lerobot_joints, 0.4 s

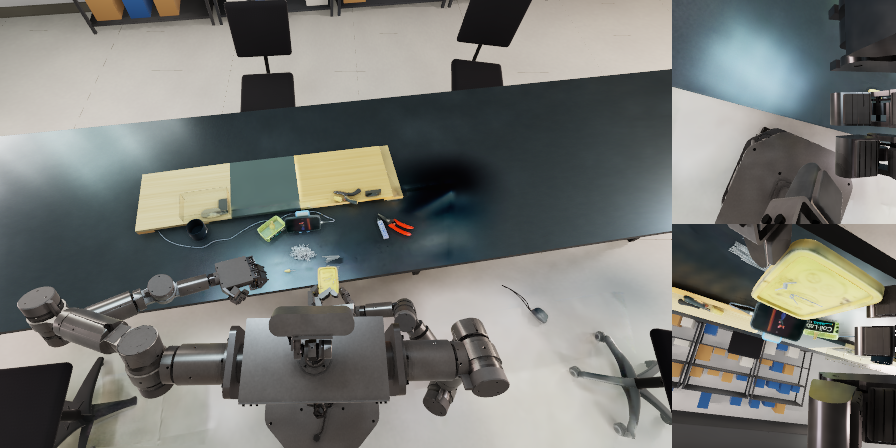R joints -115 93 -144 131 31 -64 42, 280 -38 100, 94 13 -32, 4 -96 -26, 67, tips -58 -53 144, -80 -135 144, -50 -142 139, -5 -90 64. L joints -151 -20 -2 126 35 8 81, 281 248 130, -29 4 -96, 74 -62 -25, 9, tips -57 97 113, -55 109 109, -30 131 119, -11 105 32. Camera -94 -28 1317, 47 -3 -88, -2 -100 2
{"right_j1.pos": -115.1, "right_j2.pos": 93.4, "right_j3.pos": -144.1, "right_j4.pos": 130.5, "right_j5.pos": 31.2, "right_j6.pos": -64.3, "right_j7.pos": 42.1, "right_grip.pos": 54, "right_thumb_x.pos": -58.5, "right_thumb_y.pos": -53.1, "right_thumb_z.pos": 144.4, "right_index_x.pos": -80.2, "right_index_y.pos": -135.2, "right_index_z.pos": 144.4, "right_middle_x.pos": -49.6, "right_middle_y.pos": -142.1, "right_middle_z.pos": 138.6, "right_ring_x.pos": -5.5, "right_ring_y.pos": -90.0, "right_ring_z.pos": 64.1, "left_j1.pos": -151.1, "left_j2.pos": -19.8, "left_j3.pos": -2.0, "left_j4.pos": 125.9, "left_j5.pos": 34.6, "left_j6.pos": 7.9, "left_j7.pos": 81.0, "left_grip.pos": 7, "left_thumb_x.pos": -57.4, "left_thumb_y.pos": 96.7, "left_thumb_z.pos": 112.6, "left_index_x.pos": -54.9, "left_index_y.pos": 109.1, "left_index_z.pos": 108.6, "left_middle_x.pos": -30.4, "left_middle_y.pos": 131.5, "left_middle_z.pos": 118.6, "left_ring_x.pos": -10.9, "left_ring_y.pos": 104.5, "left_ring_z.pos": 32.5}

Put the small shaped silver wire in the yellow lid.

{"right_j1.pos": -110.9, "right_j2.pos": 78.6, "right_j3.pos": -135.3, "right_j4.pos": 125.4, "right_j5.pos": 53.1, "right_j6.pos": -52.9, "right_j7.pos": 36.4, "right_grip.pos": 53, "right_thumb_x.pos": -58.1, "right_thumb_y.pos": -53.2, "right_thumb_z.pos": 144.2, "right_index_x.pos": -80.0, "right_index_y.pos": -134.9, "right_index_z.pos": 144.4, "right_middle_x.pos": -49.9, "right_middle_y.pos": -142.6, "right_middle_z.pos": 138.8, "right_ring_x.pos": -5.5, "right_ring_y.pos": -89.9, "right_ring_z.pos": 63.9, "left_j1.pos": -151.1, "left_j2.pos": -19.8, "left_j3.pos": -2.0, "left_j4.pos": 125.9, "left_j5.pos": 34.6, "left_j6.pos": 7.9, "left_j7.pos": 81.0, "left_grip.pos": 8, "left_thumb_x.pos": -57.4, "left_thumb_y.pos": 97.2, "left_thumb_z.pos": 111.7, "left_index_x.pos": -55.0, "left_index_y.pos": 109.3, "left_index_z.pos": 108.8, "left_middle_x.pos": -30.2, "left_middle_y.pos": 130.6, "left_middle_z.pos": 118.2, "left_ring_x.pos": -11.0, "left_ring_y.pos": 104.6, "left_ring_z.pos": 32.2}
